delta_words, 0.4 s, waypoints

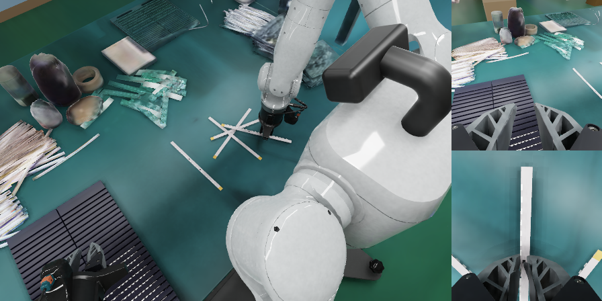R 128 778 530, -3 100 1, -27 0 -96, 9. L -258 543 107, -32 58 74, 92 0 40, 19. Camera 798, 0 86 51, 100 0 0

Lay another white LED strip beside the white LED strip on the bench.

R up 26 tipaway 0 close 9 L right 0 close 1
